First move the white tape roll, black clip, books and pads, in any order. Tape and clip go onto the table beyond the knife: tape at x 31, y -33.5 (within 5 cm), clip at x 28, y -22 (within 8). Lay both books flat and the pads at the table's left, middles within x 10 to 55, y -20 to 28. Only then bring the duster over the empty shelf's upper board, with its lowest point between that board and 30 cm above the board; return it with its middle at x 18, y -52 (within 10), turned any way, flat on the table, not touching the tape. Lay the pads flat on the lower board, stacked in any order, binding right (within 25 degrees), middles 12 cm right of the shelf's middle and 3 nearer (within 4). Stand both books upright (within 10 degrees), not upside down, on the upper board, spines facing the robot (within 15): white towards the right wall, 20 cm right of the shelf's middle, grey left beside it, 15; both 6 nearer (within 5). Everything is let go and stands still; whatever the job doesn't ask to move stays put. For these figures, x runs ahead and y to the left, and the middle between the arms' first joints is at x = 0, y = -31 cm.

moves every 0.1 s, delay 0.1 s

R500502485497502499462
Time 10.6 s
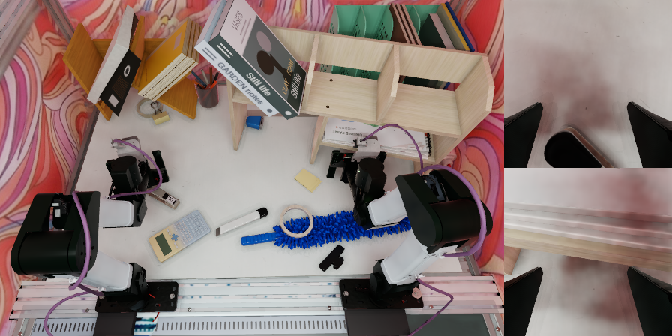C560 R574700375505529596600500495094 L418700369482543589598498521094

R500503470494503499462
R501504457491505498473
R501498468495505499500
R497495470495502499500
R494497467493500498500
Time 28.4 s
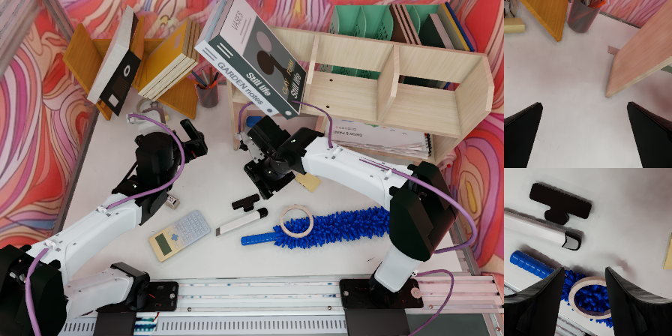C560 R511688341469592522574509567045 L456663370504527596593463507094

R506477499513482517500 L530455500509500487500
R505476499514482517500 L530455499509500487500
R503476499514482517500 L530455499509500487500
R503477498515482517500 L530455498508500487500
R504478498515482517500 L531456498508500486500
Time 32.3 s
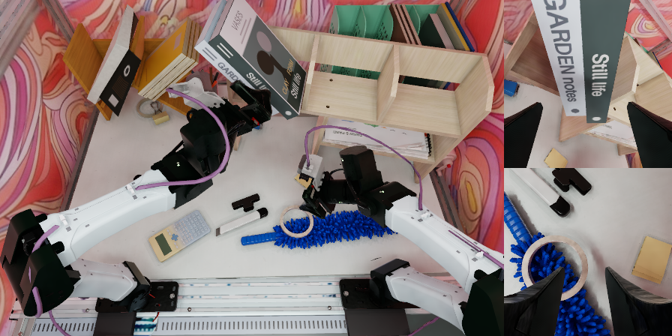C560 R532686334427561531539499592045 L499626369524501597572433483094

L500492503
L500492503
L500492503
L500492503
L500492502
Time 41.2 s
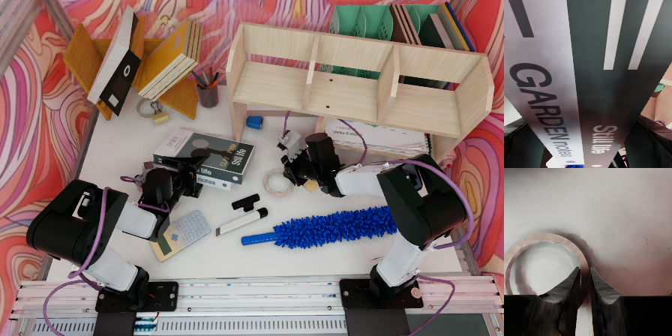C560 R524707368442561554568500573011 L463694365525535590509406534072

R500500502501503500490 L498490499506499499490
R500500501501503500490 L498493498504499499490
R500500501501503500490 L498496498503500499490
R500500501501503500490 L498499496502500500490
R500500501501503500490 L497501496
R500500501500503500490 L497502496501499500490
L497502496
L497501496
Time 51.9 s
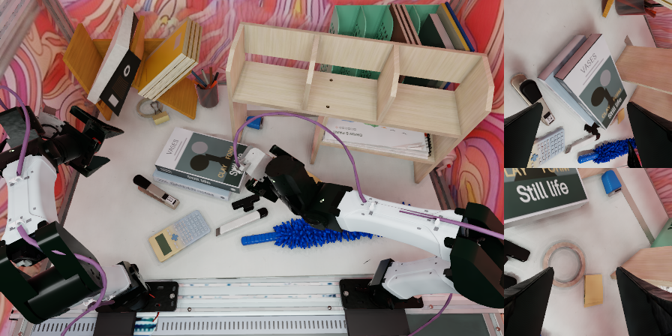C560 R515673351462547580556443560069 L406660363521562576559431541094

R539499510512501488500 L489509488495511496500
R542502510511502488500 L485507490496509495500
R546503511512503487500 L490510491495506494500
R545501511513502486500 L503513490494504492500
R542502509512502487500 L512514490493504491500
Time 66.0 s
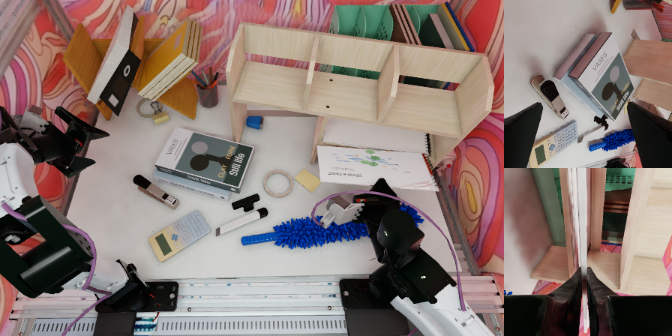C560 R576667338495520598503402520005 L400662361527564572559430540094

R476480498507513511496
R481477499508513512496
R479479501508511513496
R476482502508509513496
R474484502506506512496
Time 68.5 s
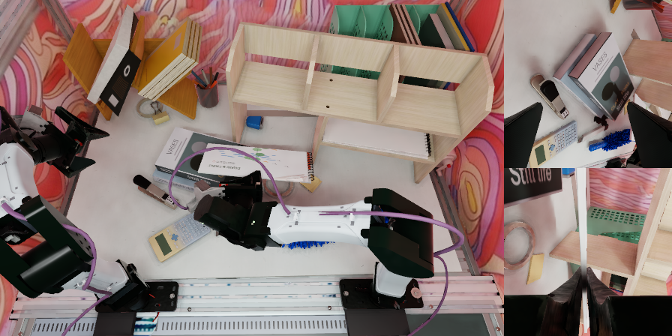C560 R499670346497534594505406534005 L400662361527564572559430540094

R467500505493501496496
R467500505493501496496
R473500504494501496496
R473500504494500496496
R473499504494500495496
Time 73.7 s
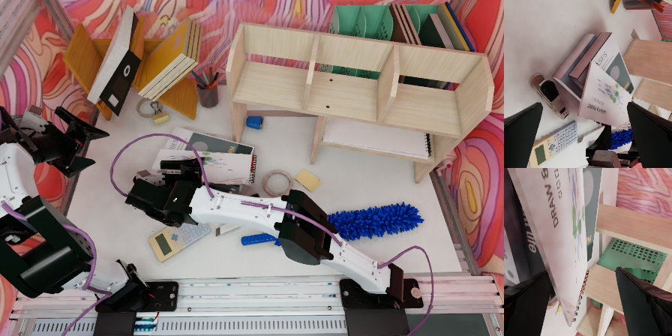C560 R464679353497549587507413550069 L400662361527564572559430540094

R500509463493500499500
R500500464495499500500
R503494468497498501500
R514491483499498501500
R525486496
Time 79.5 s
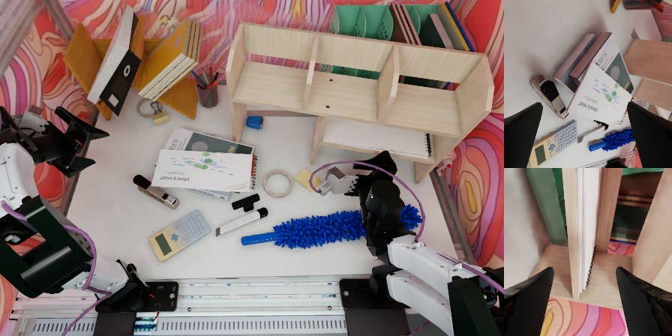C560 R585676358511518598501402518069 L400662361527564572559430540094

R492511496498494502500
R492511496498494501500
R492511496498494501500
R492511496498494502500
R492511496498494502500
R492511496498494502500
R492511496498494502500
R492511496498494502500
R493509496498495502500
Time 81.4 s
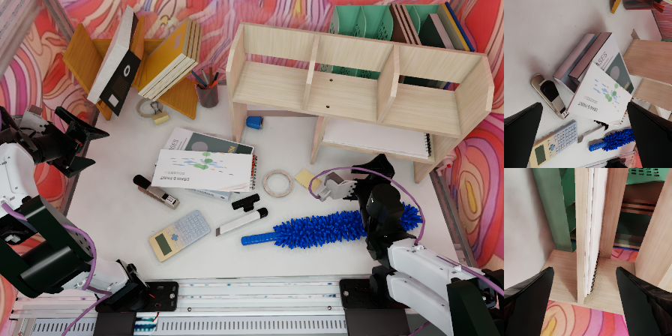C560 R583678357506519598501402519069 L400662361527564572559430540094

hold
hold
hold
R499495513502498500500
R499488527505496500500
R499485530507496500500
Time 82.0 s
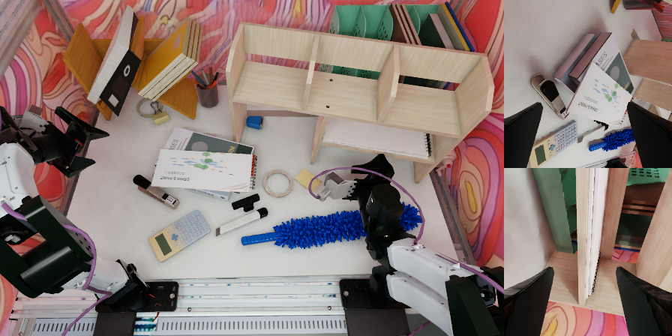C560 R583679357505520598501402520069 L400662361527564572559430540094

R501480539508496500500
R502475544509497499500
R506477551508498499500
R507484552505499498500
R508487549504499498500
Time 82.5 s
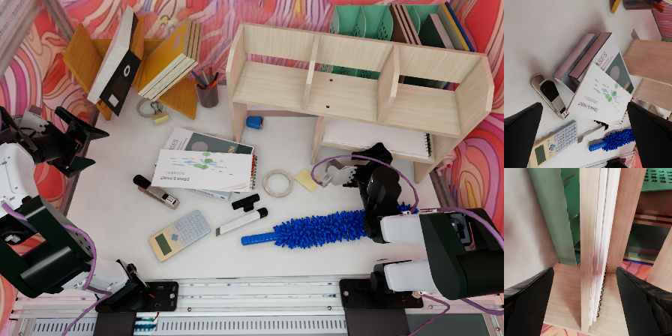C560 R586683372504523597503403523069 L400662361527564572559430540094

R509489548504499498500
R507498534501500498500
R505507521499500498500
R502514508497500499500
R501516505496500499500
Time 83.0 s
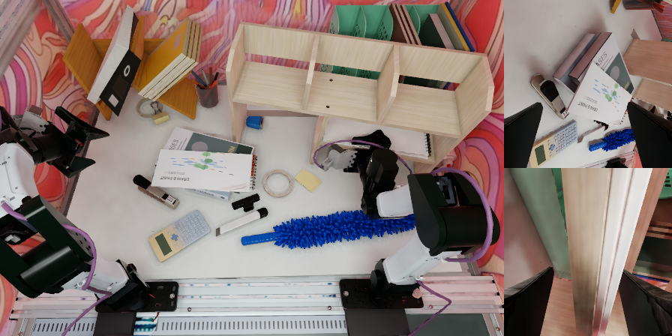C560 R589686382505524597503403524069 L400662361527564572559430540094

R501524502493500499500
R501533499490500499500
R502538494487500499500
R502542489485501499500
R501542480484501499500
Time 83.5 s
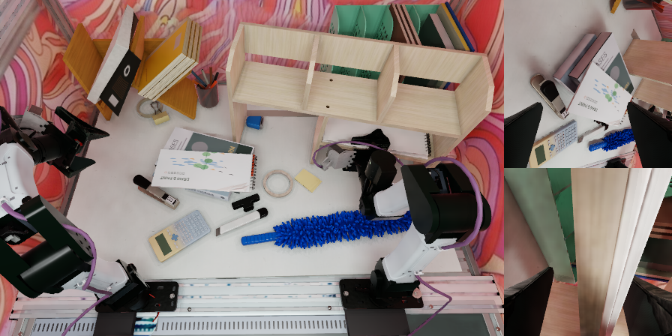C560 R589686383505520598503402520070 L400662361527564572559430540094

R500542472483502499500
R498542464483502499500
R498541460482502499500
R497541459482502499500
R497541459481502499500
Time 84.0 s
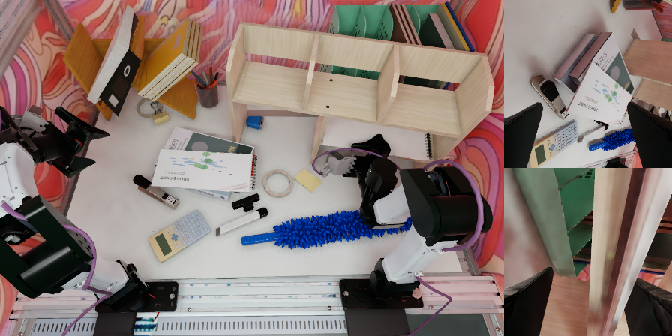C560 R588686378505518598502402518071 L400662361527564572559430540094

R497541461481502499500
R496539463481501498500
R497528472485501498500
R498517481488501498500
R500509487491501498500
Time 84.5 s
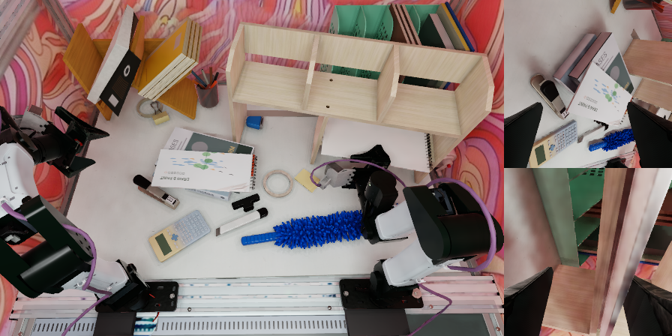C560 R586686369505520598502402520071 L400662361527564572559430540094

R501502491494502498500
R500490491496502499500
R498479491498502499500
R497465491501501500500
R496459491502501500500
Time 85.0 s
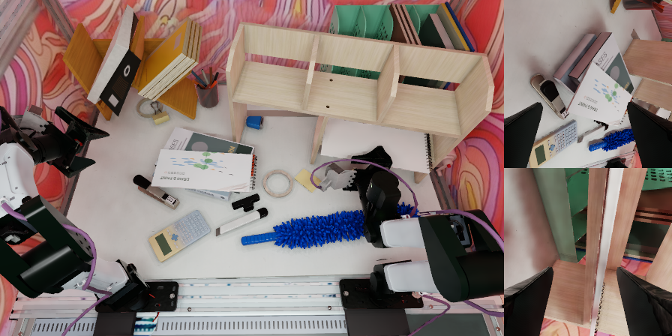C560 R585679365504519598502402519070 L400662361527564572559430540094

R498475495
R499489499496502499500
R501502501494502498500
R502505502495502498500
R501498503498502499500
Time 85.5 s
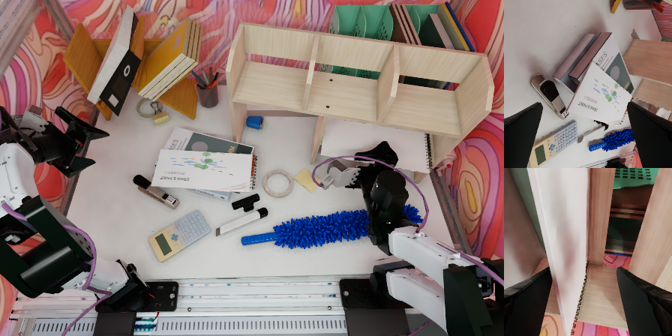C560 R584674363504519598502402519070 L400662361527564572559430540094

R501495504
R501494504
R501494504
R501494504
R501493504
R500494503
R500494503
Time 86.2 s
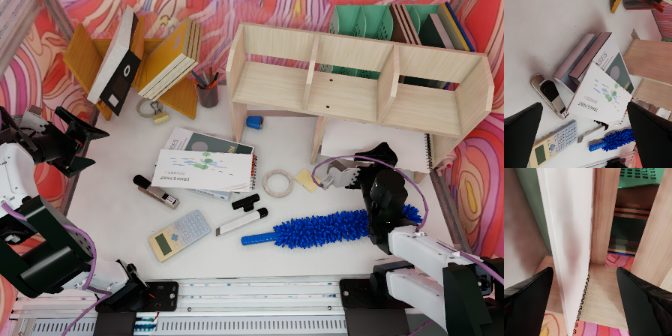C560 R585674363505520598502402520070 L400662361527564572559430540094

R500494503
R500494503
R500493503
R500494503
R500494503
R500493503
R500493503
R500493503
R500493503
R500493503
R500493503
R500495502
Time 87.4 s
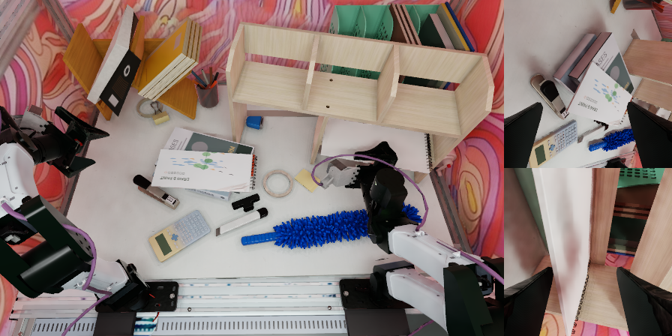C560 R585674364505520598502402520070 L400662361527564572559430540094

R500497501
R500498501
R500497501
R500497501
R500498501
R500498501
R500498501500500500460
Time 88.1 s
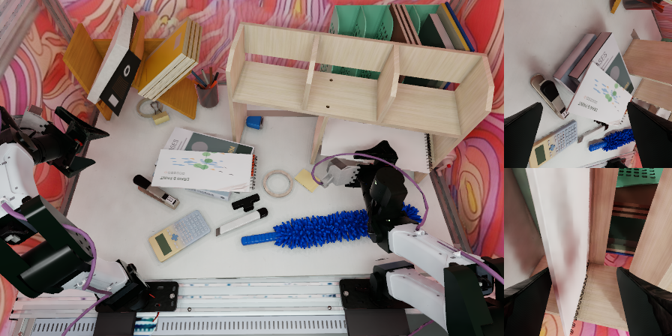C560 R585674364506520598501402520070 L400662361527564572559430540094

R500498501500500500460
R500498501500500500460
R500496501501500500467
R500494501502500500472
R500493502502500500489
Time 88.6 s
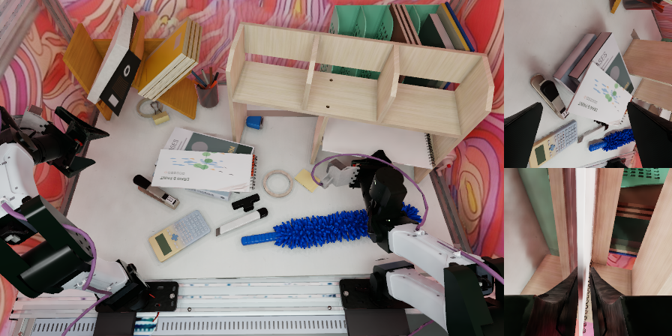C560 R585674364506521598502402521006 L400662361527564572559430540094

R499497500501499499495
R499498500501499499495
R499498500501499499495
R500501490498500499495
R502504480495500500495
R501500473495499500495
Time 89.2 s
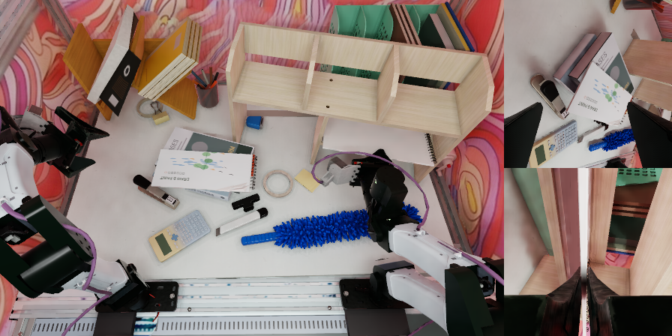C560 R585673363506520598503402520005 L400662361527564572559430540094

R500500469495498500496
R497507466494495499496
R495515463492493498496
R498521460491494497496
R500524459491495497496
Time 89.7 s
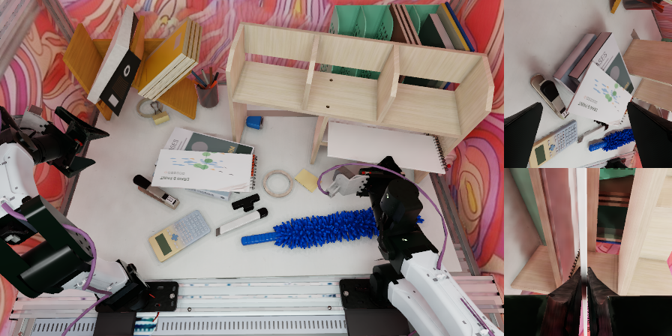C560 R585665352503518598504402518005 L400662361527564572559430540094

R502520461493499498496
R503515463495502499496
R494507476499504502496
R490499488502507505496
R483495495503509506496
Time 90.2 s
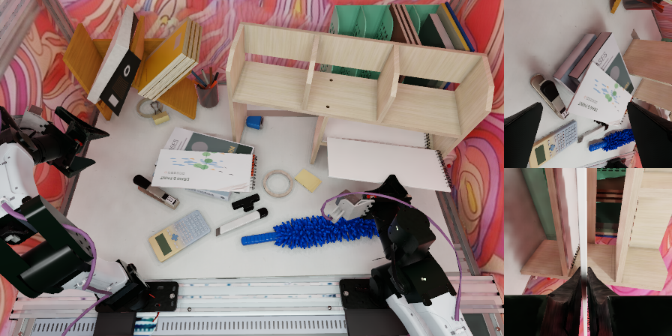C560 R582665339498516599505401516005 L400662361527564572559430540094

R482491497504511507496
R478487498505512508496
R476482498507512510496
R482479499508512511496
R479481501508511512496
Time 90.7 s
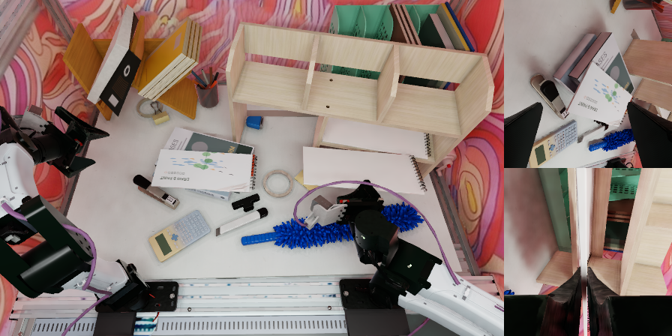C560 R567668337496522598503402522005 L400662361527564572559430540094

R475484502507509511496
R474486503506507510496
R467490504504504508496
R467492504504505508496
R468491504504505507496
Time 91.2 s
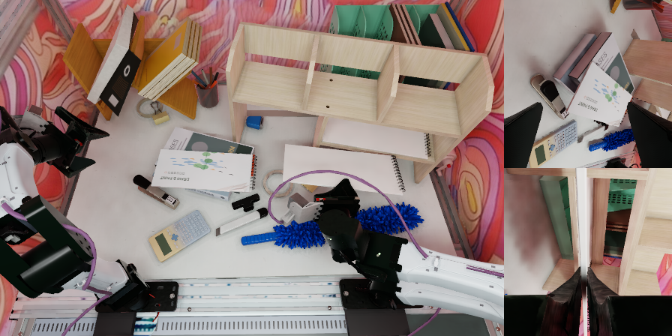C560 R554668338498521598505402522005 L400662361527564572559430540094

R465494504503505505496
R465496504502505503496
R464498504502505502496
R462499504501504501496
R463500504500504500496
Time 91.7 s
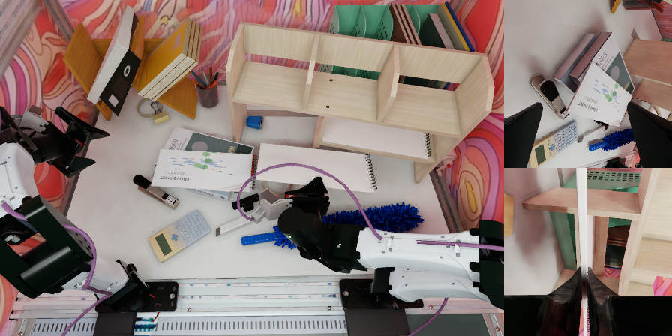C560 R535669340497524597504403524005 L400662361527564572559430540094

R462500505500503499496
R477499503500504498496
R478501503499503497496
R477501503498503496496
R467502505497502496496
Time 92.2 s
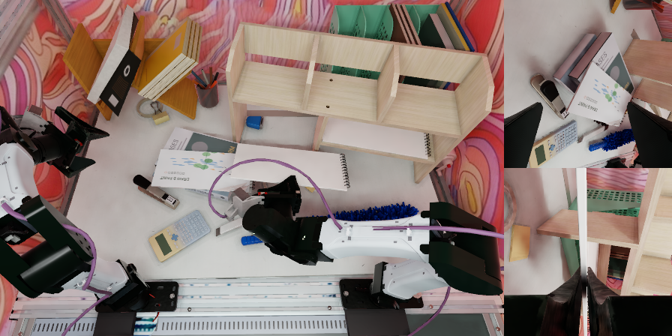C560 R522670342497526596505404527005 L400662361527564572559430540094

R476502503497502496496
R476503503496501495496
R474503504495501495496
R465502506493500495496
R461503506492500496496
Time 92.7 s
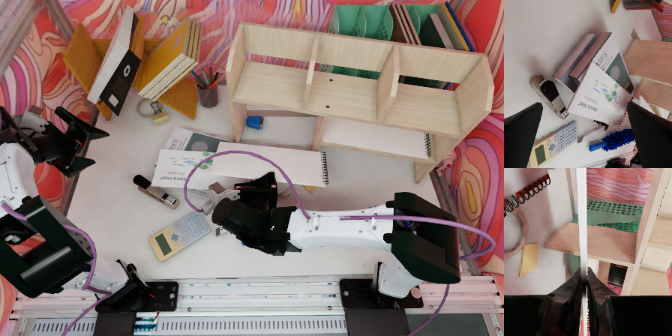C560 R506669345497531595505405532005 L400662361527564572559430540094

R462503505492500495496
R467503505493500495496
R468504505493500495496
R468504505493500494496
R473503504494500494496
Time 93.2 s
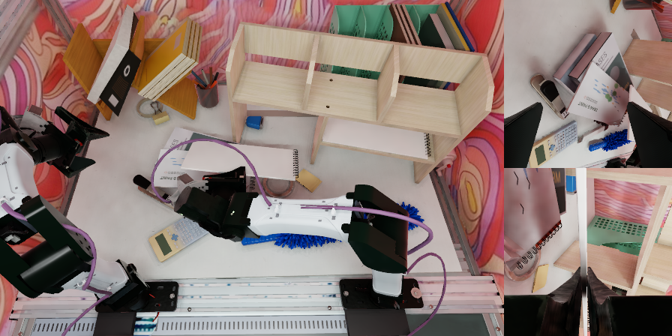C560 R490669348496539592506408539005 L400662361527564572559430540094

R472502505494500495496
R472502504493500495496
R479502503495500495496
R479504505496500496496
R484507505497500495496
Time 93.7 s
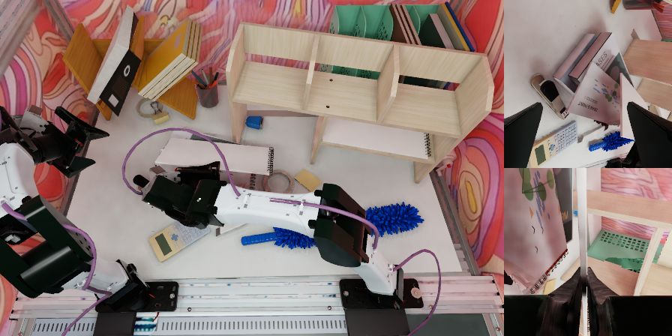C560 R474668351495545589507411545005 L400662361527564572559430540094

R480506507498500497496
R488505505499501497496
R494508505500501497496
R497509505501501497496
R496510506
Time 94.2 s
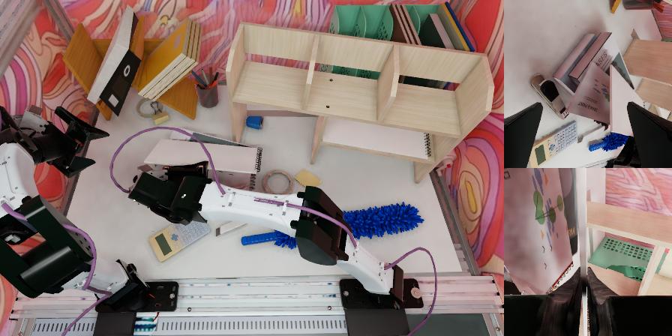C560 R467670352494547588507412547005 L400662361527564572559430540094

R496508506502501499496
R497507506
R498505506
R499505506502501499496
R499508507502501498496
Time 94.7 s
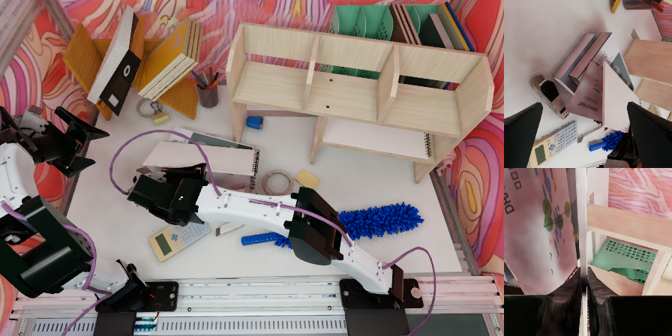C560 R465673353494547588507412547005 L400662361527564572559430540094

R499510507502501497496
R500507506502501497496
R501503506502501498496
R501498506
R502496506
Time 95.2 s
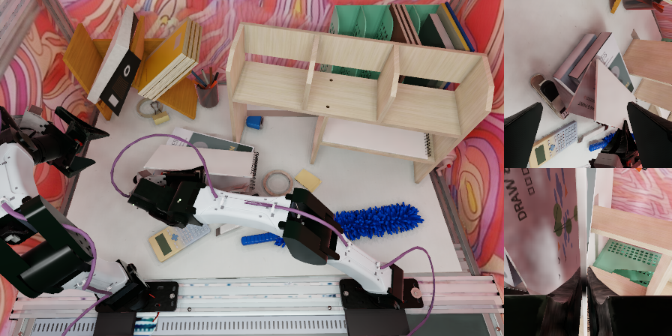C560 R465677353494547588506412547005 L400662361527564572559430540094

R502496505
R502496505
R502496505
R502496505
R502496505
R503497505
R503497505
R503498505
R502498504
R502498504
R502498504
R502498504
R502498504
R502498503
R502498503
R502497503
R502498503
R502498503
R502498503
R502498503
R502498503
R502498503
R502498503
R502497502
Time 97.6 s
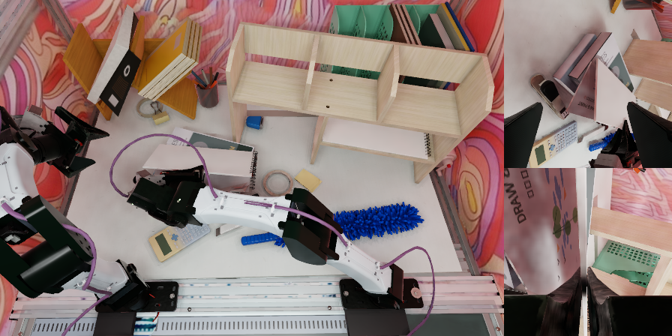C560 R464677353494547588506412547005 L400662361527564572559430540094

R503497502
R502497502
R502498501
R502498501
R502499501
R502499501
R503505498497501499540
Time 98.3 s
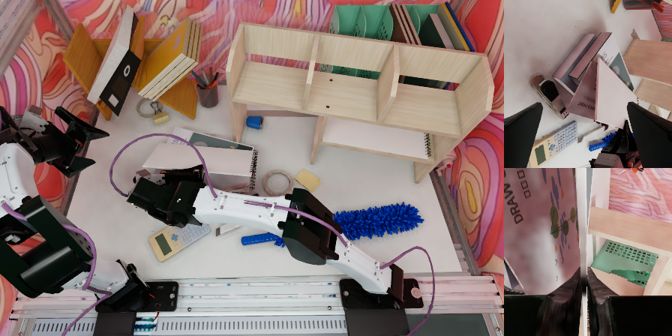C560 R464677354494546589506411546005 L400662361527564572559430540094

R504511495493501499540
R505516490491501499540
R507522485489501498528
R506523478489501498524
R505522472490500498514
